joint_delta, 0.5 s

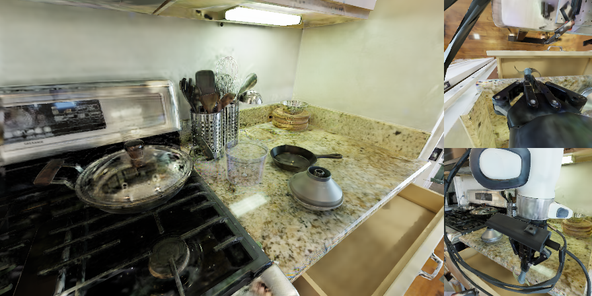R joints -13 -6 -33 -154 4 144 -51, 281 -263 90, -1 12 -99, -3 99 12, 12. Camera 202 502 355, 78 -42 -46, -47 -88 -1

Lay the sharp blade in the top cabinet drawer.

R472739598535844660231488
